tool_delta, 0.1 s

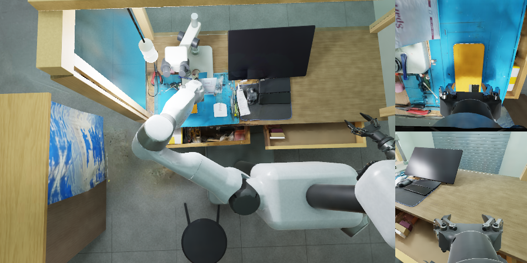R 800 1066 178, -33 58 74, 91 -1 41, 89. L -115 1149 247, -31 95 -1, 6 1 -100, 77. Camera 1164, 0 100 10, 100 0 0

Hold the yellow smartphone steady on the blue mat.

L506503493499501501493
